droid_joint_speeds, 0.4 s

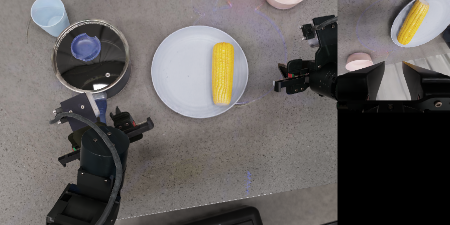R joints -8 85 35 -5 -18 1, 338 -245 178, 57 22 -79, -2 97 25, 30. L joints -31 85 31 9 -16 -35, 328 108 190, 72 -11 -69, -8 97 -25, 40. Camera 174 36 852, 20 -5 -98, -25 -97 0

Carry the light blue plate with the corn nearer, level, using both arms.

[0.00, 0.53, 0.49, -0.41, -0.09, -0.07, 0.64, -0.01, 0.43, 0.37, -0.19, 0.19, -0.17, 0.55]
